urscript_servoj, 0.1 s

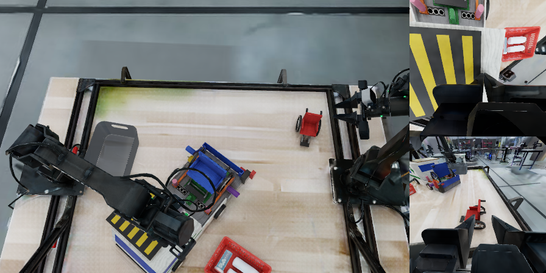R joints -114 94 43 -70 -58 -123, 206 -398 122, 13 88 -45, 99 -16 -2, 32. L joints -24 109 94 -61 3 -80, -198 95 165, -16 -21 -97, -58 -77 26, 1. Camera -309 -5 1013, 42 2 -91, 3 -100 -1
servoj([-1.9941, 1.6378, 0.7559, -1.2233, -1.0202, -2.1537]) # right
rq_move(152) # right
servoj([-0.4266, 1.9023, 1.6408, -1.0620, 0.0581, -1.3995]) # left
rq_move(253) # left

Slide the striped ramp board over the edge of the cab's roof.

servoj([-1.8012, 1.3329, 0.8471, -1.3237, -0.8819, -1.7865]) # right
rq_move(153) # right
servoj([-0.4300, 1.9439, 1.7372, -1.1164, 0.0569, -1.4043]) # left
rq_move(249) # left
